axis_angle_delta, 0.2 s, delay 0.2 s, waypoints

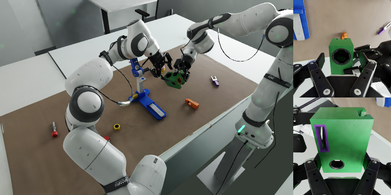R 363 -94 222, -42 87 -25, -32 -41 -85, 71. L 421 -65 238, -33 -41 -85, 18 -91 37, 78. Camera -175 522 868, 57 -42 -70, -59 -81 0

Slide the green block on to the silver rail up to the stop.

right position: 0.0 0.0 0.1; rotation: -0.91 -0.12 0.39 0.3; gripper: 3.2
left position: -0.6 -0.8 -2.1; rotation: 0.61 -0.15 0.78 0.9; gripper: 7.8
